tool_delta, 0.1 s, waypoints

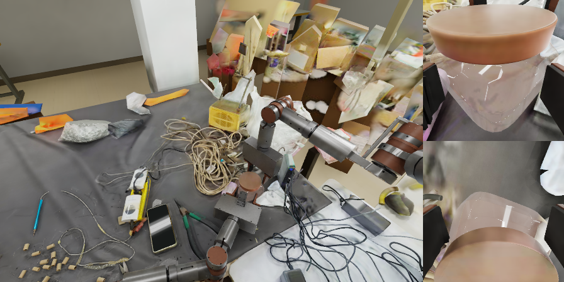R 177 623 526, 1 100 1, 66 0 -75, 67. L 122 653 453, 41 27 87, 91 0 -42, 67. Base. Camera 691, -1 65 76, 100 1 0

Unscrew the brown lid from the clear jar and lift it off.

R500497500500499494494 L500500499499498500500 B500500500
